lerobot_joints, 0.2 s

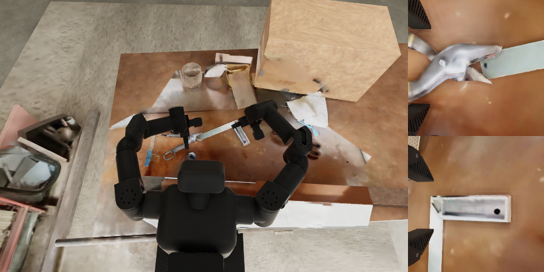R joints -78 -42 78 -75 87 -66 22, 585 -219 84, 39 12 -91, -44 89 -7, 74. L joints -86 22 -109 -75 45 60 -39, 500 117 -8, 1 0 -100, -97 -23 -1, 106. Camera -169 -26 1324, 47 2 -88, 4 -100 0
{"right_j1.pos": -77.5, "right_j2.pos": -42.5, "right_j3.pos": 78.0, "right_j4.pos": -74.9, "right_j5.pos": 87.3, "right_j6.pos": -66.2, "right_j7.pos": 22.0, "right_grip.pos": 68, "left_j1.pos": -86.4, "left_j2.pos": 21.7, "left_j3.pos": -109.0, "left_j4.pos": -75.2, "left_j5.pos": 45.2, "left_j6.pos": 59.5, "left_j7.pos": -39.2, "left_grip.pos": 98}

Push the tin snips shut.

{"right_j1.pos": -77.5, "right_j2.pos": -42.5, "right_j3.pos": 78.0, "right_j4.pos": -74.9, "right_j5.pos": 87.3, "right_j6.pos": -66.2, "right_j7.pos": 22.0, "right_grip.pos": 69, "left_j1.pos": -86.4, "left_j2.pos": 21.6, "left_j3.pos": -109.0, "left_j4.pos": -74.8, "left_j5.pos": 45.1, "left_j6.pos": 59.6, "left_j7.pos": -39.9, "left_grip.pos": 86}
